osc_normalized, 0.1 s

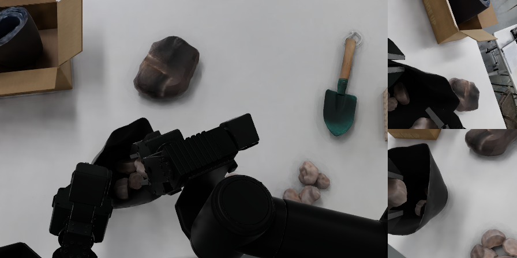R 442 106 168, 18 40 -90, -89 -32 -32, 39. L 435 197 153, 76 0 -65, -19 -95 -23, 9. Camera 217 37 1031, 31 -1 -95, -4 -100 0

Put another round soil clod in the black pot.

[0.018, 0.041, -0.080, 0.000, 0.000, 0.000, 1.00, 0.000, 0.000, 0.000, 0.000, 0.000, 0.000, 1.00]
